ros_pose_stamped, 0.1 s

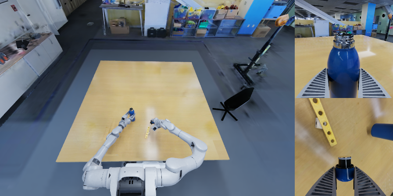R 602 -164 138, 53 28 -80, 47 69 55, 43. L 698 84 174, 88 -39 -27, -40 -91 1, 74. Camera -91 -61 1401, 64 -3 -77, -1 -100 2
right_pose: {position: {x: 0.6019, y: -0.1636, z: 0.1382}, orientation: {x: 0.318, y: 0.895, z: 0.231, w: 0.213}}
right_gripper: {position: 0.0429}
left_pose: {position: {x: 0.6983, y: 0.0842, z: 0.1743}, orientation: {x: 0.781, y: -0.161, z: 0.589, w: 0.130}}
left_gripper: {position: 0.0735}

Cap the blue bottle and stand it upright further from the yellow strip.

right_pose: {position: {x: 0.6187, y: -0.1103, z: 0.1752}, orientation: {x: 0.169, y: 0.899, z: 0.277, w: 0.294}}
right_gripper: {position: 0.0302}
left_pose: {position: {x: 0.6961, y: 0.1270, z: 0.1605}, orientation: {x: 0.782, y: -0.162, z: 0.589, w: 0.126}}
left_gripper: {position: 0.0547}
